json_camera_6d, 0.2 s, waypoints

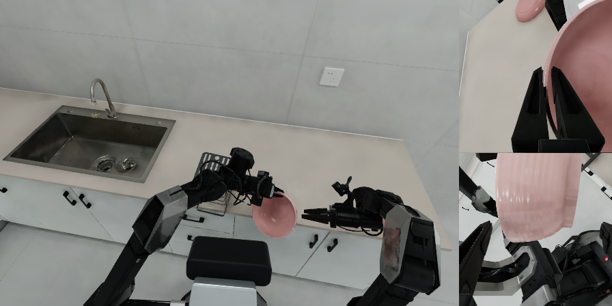R 238 188 736, -93 1 36, 36 7 93, 93. L 160 126 749, 92 28 27, -26 96 -11, 7. Camera 876, 2 -68 -74
{"right": {"position": [0.238, 0.188, 0.736], "rotation": [0.019, -0.997, 0.071, 0.359, 0.073, 0.931], "gripper": 0.093}, "left": {"position": [0.160, 0.126, 0.749], "rotation": [0.292, -0.028, -0.956, -0.262, 0.959, -0.108], "gripper": 0.007}}

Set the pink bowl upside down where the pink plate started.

{"right": {"position": [0.211, 0.190, 0.741], "rotation": [0.000, -0.999, 0.046, 0.356, 0.043, 0.933], "gripper": 0.093}, "left": {"position": [0.159, 0.126, 0.749], "rotation": [0.293, -0.029, -0.956, -0.262, 0.959, -0.109], "gripper": 0.000}}
